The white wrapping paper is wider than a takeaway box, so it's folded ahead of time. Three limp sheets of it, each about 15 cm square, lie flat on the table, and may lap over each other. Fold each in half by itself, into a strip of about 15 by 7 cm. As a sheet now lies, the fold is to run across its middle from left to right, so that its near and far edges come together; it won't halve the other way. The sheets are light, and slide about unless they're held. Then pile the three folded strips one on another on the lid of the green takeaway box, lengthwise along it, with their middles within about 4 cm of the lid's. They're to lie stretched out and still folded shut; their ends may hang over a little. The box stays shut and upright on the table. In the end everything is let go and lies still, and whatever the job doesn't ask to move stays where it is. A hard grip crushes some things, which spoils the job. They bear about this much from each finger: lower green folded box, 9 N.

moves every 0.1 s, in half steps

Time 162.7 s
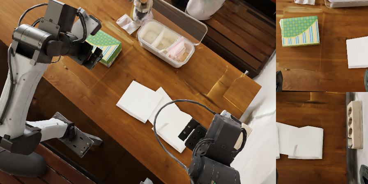C575 R546672258528590533579499438098 L457670329527589536579501439098

L510508490499510503495
L520518479497518506495
L537532463497532511490
L546540451497542515492
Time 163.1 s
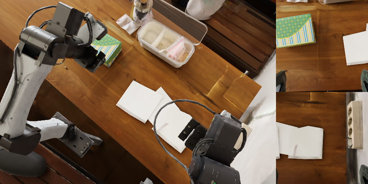C575 R546672258528590533579499438098 L461674326528591531573501431088

L547544445498548517488
L545540446498550517492
L544542447500548516488
L543544450498550517492
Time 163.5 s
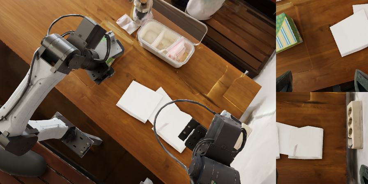C575 R546672258528590533579499438098 L469680318527594523555504417075

L543550450498550517488
L542550453498550517492
L543558455497550518488
L543560455495550519492
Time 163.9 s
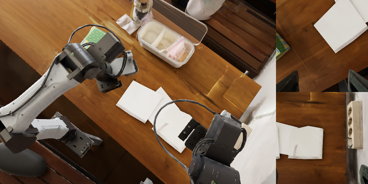C575 R546672258528590533579499438098 L478689309523596513528506404058

L541564458495550519488
L540564457497550518492
L536566459497552518489
L535568460497552518493
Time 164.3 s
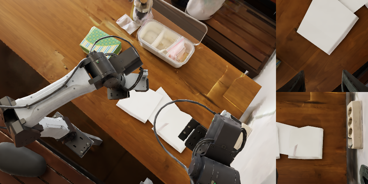C575 R546672258528590533579499438098 L485699302516599505502505400044

L532572463495552519500
L529576465495552519500
L525578467495552519500
L520576470496552516500
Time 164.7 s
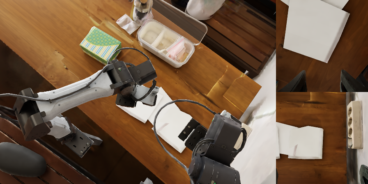C575 R546672258528590533579499438098 L490710297509600500479502402042

L511556480496540514500
L505548485497534511500
L503542489497530511500
L498546488495530512500
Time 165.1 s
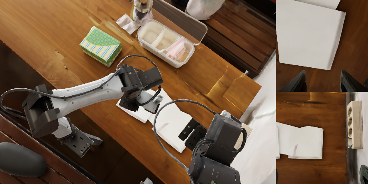C575 R546672258528590533579499438098 L493718295505600498462500407042

L495544487495528512500
L493532488495522512500
L491526489496518509500
L491524489496516509500
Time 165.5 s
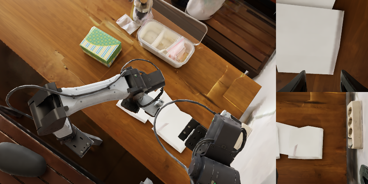C575 R546672258528590533579499438098 L494723295501600497453498412042

L490524490496516509500
L489526488495516512500
L487528489495516512500
L487524489495514512500
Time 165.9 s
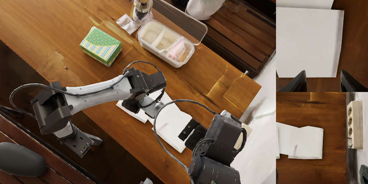C575 R546672258528590533579499438098 L494726295500600497447497415042

L485518490497510511500
L485512490496508509500
L484510488496506509500
L484510488496504509500
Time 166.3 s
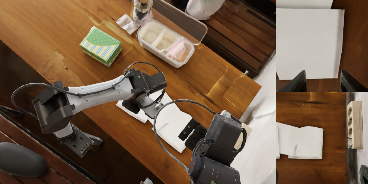C575 R546672258528590533579499438098 L494727295499600497445497416042

L484508488496504509500
L485508490496504509500
L486504492495502507500
L487502494497500506500
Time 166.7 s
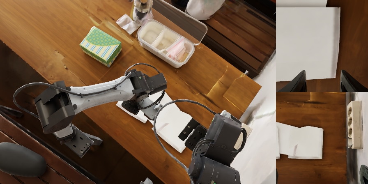C575 R546672258528590533579499438098 L493728294496600496444494417042

L493500495
L496500498
hold
hold
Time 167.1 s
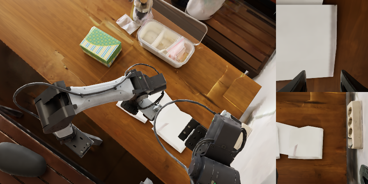C575 R546672258528590533579499438098 L492728293494600495444493417042

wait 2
L494526490499500498500
L486548480499502498500
L486558476
L501546481502502492500
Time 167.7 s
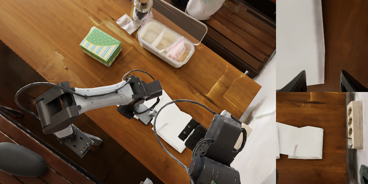C575 R546672258528590533579499438098 L487736289489599493443488419042

L519534496504500486500
L523528503504498486500
L523526508504496486500
L519524505503496489500
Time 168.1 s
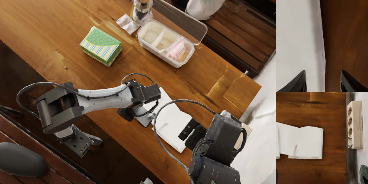C575 R546672258528590533579499438098 L487741289492600494442491419042

L516518504502496492500
L516516504501496493500
L515516503501496495500
L511518503501496495500
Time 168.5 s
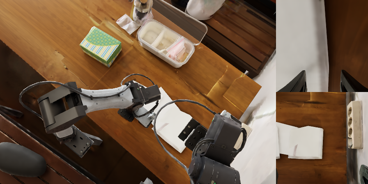C575 R546672258528590533579499438098 L488744289493600495442491419042

L511520503
L511512503501498495500
L511508503
L511508503
L511508503
L511508503
L511508503
L511508503
L511508503
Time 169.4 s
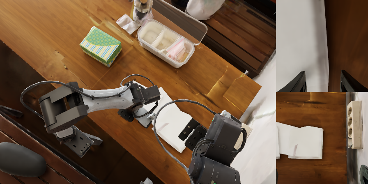C575 R546672258528590533579499438098 L488745289493600495442491419042

L511506503501498495484
L511504503501498495484
L507502501500498496465
L501502497497498499473
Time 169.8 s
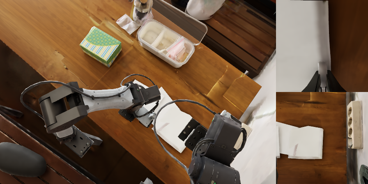C575 R546672258528590533579499438098 L489745290495600496442494419009

L501500497497498499491
L501500497497498499492
L501500497498498501492
hold
L499466498499498498492
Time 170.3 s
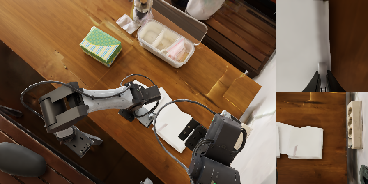C575 R546672258528590533579499438098 L489745290495600496442494418008

L498432501
L503400510502500496492
L514374520505500493492
L523382536508500493492
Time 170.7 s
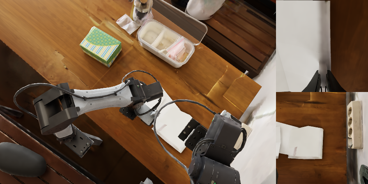C575 R546672258528590533579499438098 L491736290496600496443495418008

L521404548506500499492
L524438562
L526464570505504504492
L517484555506506506492
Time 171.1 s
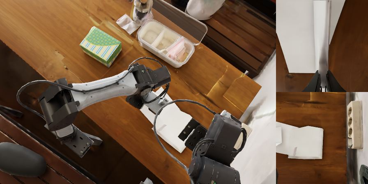C575 R546672258528590533579499438098 L499725300500600497445497416008

L518496556506508503492
L527502563507508501492
L524500555509506500492
L524512555509506500492
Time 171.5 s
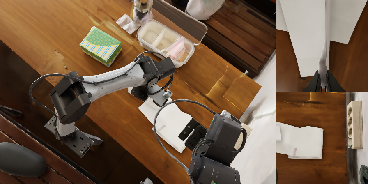C575 R546672258528590533579499438098 L503727307499600497445497417008

L524520551509506500492
L525532552507506501492
L521542545504504500492
L515534535504506500492
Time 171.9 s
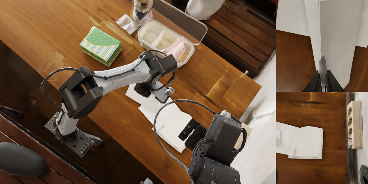C575 R546672258528590533579499438098 L505735312496600497444496417008

L519522533509506495492
L518512527508506493526
L514510524509504495526
L521510509507504496531
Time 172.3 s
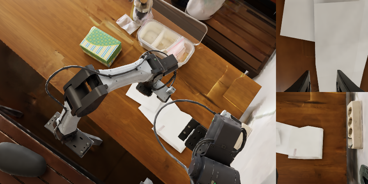C575 R546672258528590533579499438098 L507738313498600498443497418033

L526512497506502499513
L529512490504502500506
L527504491
L522502502507500496500
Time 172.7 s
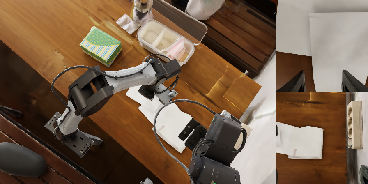C575 R546672258528590533579499438098 L510742311497600497443496418045

L518500511507500496500
L512504514507500496500
L509510511506500499500
L506512510
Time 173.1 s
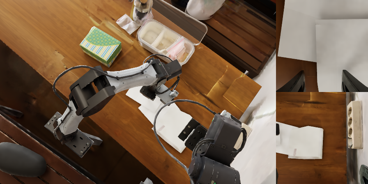C575 R546672258528590533579499438098 L511744311499600498443498418045

L502514508
L499514507
L499508507
L499508507
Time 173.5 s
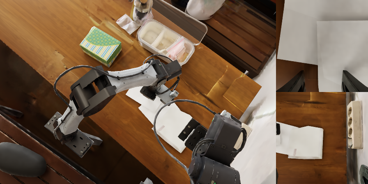C575 R546672258528590533579499438098 L511745312499600498443498418045

L499508507504500500487
L499508507504500500487
L500508509504500500493
L502508512508500498500
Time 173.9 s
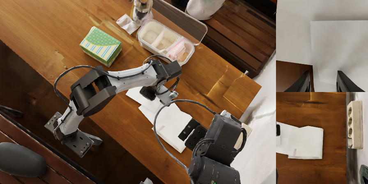C575 R546672258528590533579499438098 L511745311498600497443496418033

L503508514508500498500
L503508514508500498500
L503508514506500499484
L503508514507500501484
L507508517510500497491
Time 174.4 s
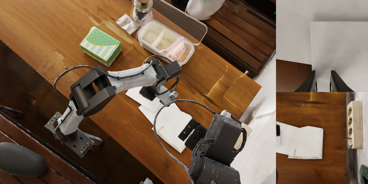C575 R546672258528590533579499438098 L510745310498600496443496418018

L504508516509500500500
L504508516509500500500
L504508516509500500500
L504508516509500500500
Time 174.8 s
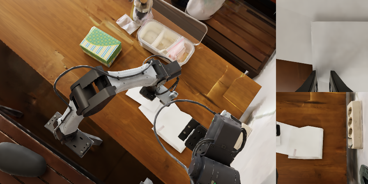C575 R546672258528590533579499438098 L511745310498600497443496418017

L504508516509500500482
L504508516509502500482
L503510514506502499488
L502510512506502499488
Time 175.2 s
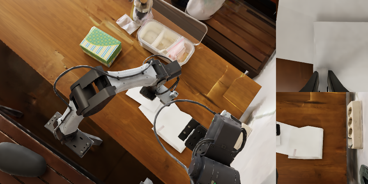C575 R546672258528590533579499438098 L511745311498600497443497418012

L502510512507502501488
L502510512507502501490
L502510512507502501490
L502510512507502501490
L502510512507502501490
L502508512507502501490
L502510512507502501490
L502510512507502501490
L502510512506502499490
L502484512507502501490
L502458512507502501490
L500418516508500498490
L497386520510500497490
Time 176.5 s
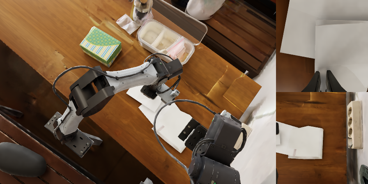C575 R546672258528590533579499438098 L512742311499600498443497418009

L479370524509498500492
L468350532510498497492
L447352544510498497492
L427362553511500499492
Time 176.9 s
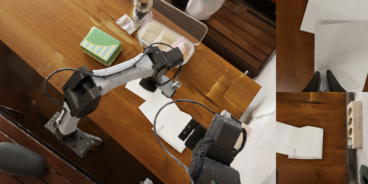C575 R546672258528590533579499438098 L510723316501600499446500416009

L417388556510502501492
L418408554508504502492
L429424545508506502492
L430432547510506501492
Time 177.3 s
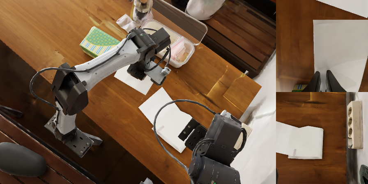C575 R546672258528590533579499438098 L500714323500600500448500415009

L429434550511508499492
L432436550512508498492
L429438554512506498492
L428444555512508498492
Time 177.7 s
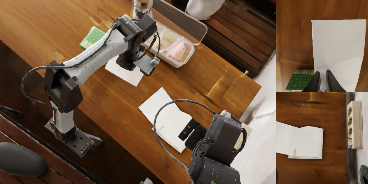C575 R546672258528590533579499438098 L489710332500600500449500414009

L433448552512508498492
L429452554512508498492
L429452554512508498492
L433454552512508498492
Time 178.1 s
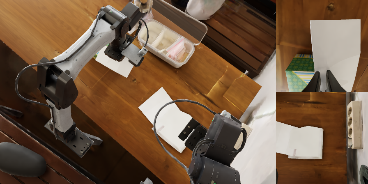C575 R546672258528590533579499438098 L480709340500600501450501414009

L431456553514508497492
L434460549512508498492
L437462547512508498492
L458462535512508498492
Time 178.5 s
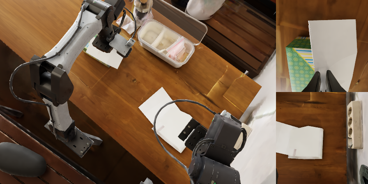C575 R546672258528590533579499438098 L469708348501600502451503413009

L466468529511508499492
L469472527510508497492
L469474527508508498492
L469476527508506498492
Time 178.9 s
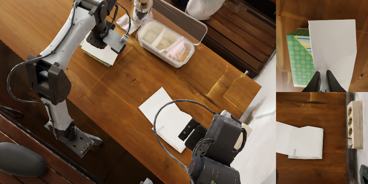C575 R546672258528590533579499438098 L464706352502600504450505414009

L477478525508506498492
L483484519506506499492
L485484518506506499492
L484484521506504499492
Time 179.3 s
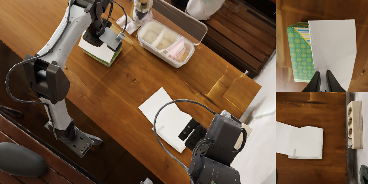C575 R546672258528590533579499438098 L461706354502600505450505414009

L484484521506504499492
L488484519506504499492
L492486514506504499492
L495484512506504499492
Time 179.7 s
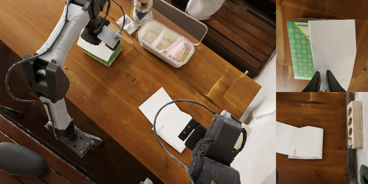C575 R546672258528590533579499438098 L459706355502600505450506414009

L497484511506504499492
L496484509506504499492
L496484509506504499492
L496484509506504499492
L498484508
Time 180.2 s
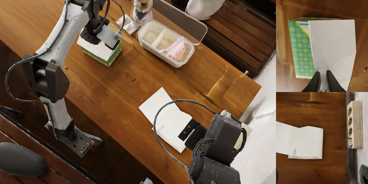C575 R546672258528590533579499438098 L459705356503600506449507415009

L499488505
L498492501
L497494499
L497494499
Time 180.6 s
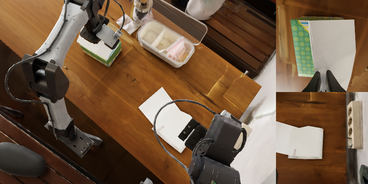C575 R546672258528590533579499438098 L459705357503600507448508415009

L499496498
L499496498
L499496498
L499496498
L499496498
L499496498
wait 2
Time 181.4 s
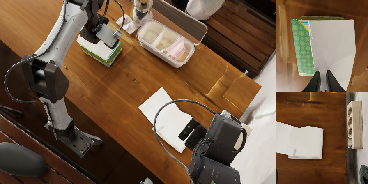C575 R546672258528590533579499438098 L459704357503600508448509415009

hold
hold
hold
L509524516
L519546529
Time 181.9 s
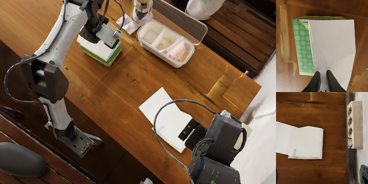C575 R546672258528590533579499438098 L459704357504599509448510415009

L519546529
L518562531494498501492
L517568530494498501492
L519566529495498503492
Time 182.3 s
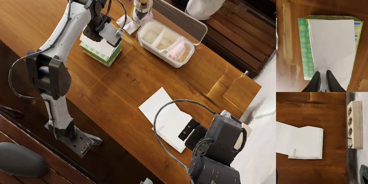C575 R546672258528590533579499438098 L461710362504599510448510415009

L518560524
L514556517
L513552511
L509550508495498503492
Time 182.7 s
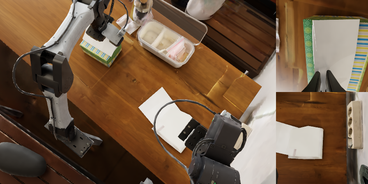C575 R546672258528590533579499438098 L462714364504599510448511415009

L508550507495498503492
L508550507493498504492
L509550504492500502492
L508552502492500502492
